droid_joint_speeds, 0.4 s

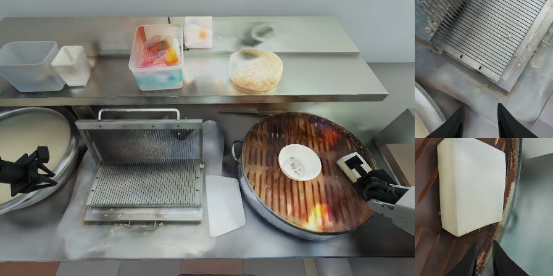R joints -19 -78 62 108 -63 -41 -48, 462 -519 162, 54 -50 -67, 24 -68 70, 16. L joints -23 53 24 -98 -7 22 80, 418 550 245, 22 -36 -91, -85 -52 0, 33. Torso joints -135. Base. Camera 161 59 849, 57 0 -82, 1 -100 0

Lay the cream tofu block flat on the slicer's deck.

[0.00, 0.00, 0.00, 0.00, 0.00, 0.00, 0.00, 0.82, -0.07, 0.11, 0.06, 0.12, 0.12, -0.13, -0.03, 0.63, 0.000, 0.000, 0.000, 0.000]
